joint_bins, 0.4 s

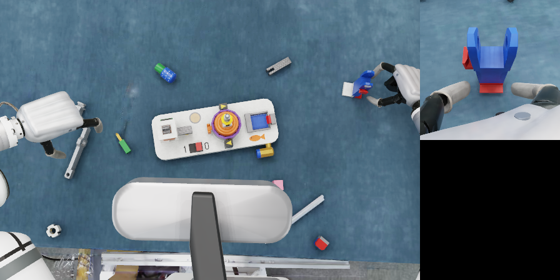R joints 47 -91 -29 -36 -63 47 59, 500 -361 58, 12 70 -71, 99 -17 0, 47, tips -3 88 132, -15 128 153, -14 79 81, -30 80 71, -46 83 61. L joints -64 -70 72 -56 85 107 -41, 331 315 222, -40 -31 -86, 61 -79 1, 77, tips 3 73 140, 17 144 150, 18 80 82, 34 81 71, 54 79 71. Camera 199 41 1120, 15 0 -99, 1 -100 0

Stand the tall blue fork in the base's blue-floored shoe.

128 117 131 136 132 124 123 138 128 128 128 128 128 128 128 128 128 128 128 128 128 128 128 128 128 128 128 128 128 128 219 128 128 128 128 128 128 128 128 128 128 128 128 128 128 128
